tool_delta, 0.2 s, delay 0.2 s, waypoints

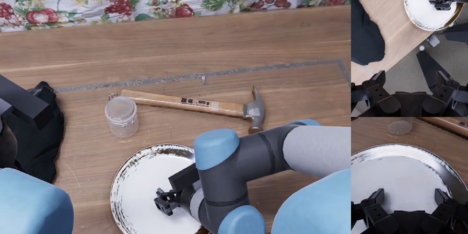R 4 777 344, -37 71 60, 85 0 53, 85. L -227 482 198, 0 100 -3, 83 -2 -55, 85. Camera 793, 0 82 57, 100 0 0

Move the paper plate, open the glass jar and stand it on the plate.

R503534502500501501500 L500500500
